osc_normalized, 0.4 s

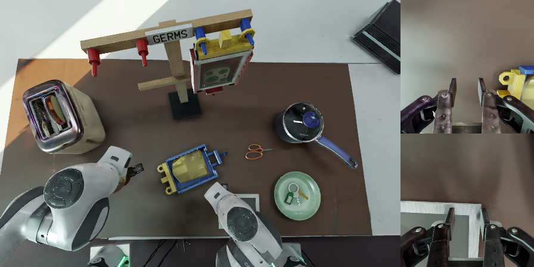R 302 -105 16, -8 -1 -100, 100 0 -8, 36. L 416 250 93, 0 0 -100, 39 -92 0, 36. Camera 470 4 763, 15 -2 -99, 0 -100 2

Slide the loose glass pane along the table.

[-0.134, 0.041, 0.000, -0.001, 0.005, 0.173, 0.20, 0.000, 0.000, 0.000, 0.000, 0.000, 0.000, 0.20]
